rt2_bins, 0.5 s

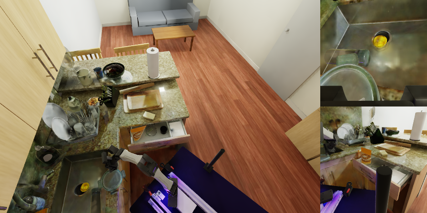R 510 -102 167, 61 51 -61, 46 -85 -25, 31. Camera 81 210 1426, 6 -62 -78, -100 -9 0

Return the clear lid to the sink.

0 113 125 127 128 128 79 145
